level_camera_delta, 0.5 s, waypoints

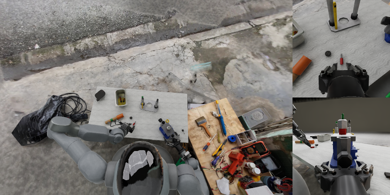R 204 1301 221, -54 20 82, 83 0 55, 96. L -100 1300 291, 29 85 43, 83 0 -55, 31. Camera 1553, 1 92 39, 100 -1 0

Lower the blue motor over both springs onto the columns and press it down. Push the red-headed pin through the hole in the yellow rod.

R493504511500500500501 L505509508501500500499
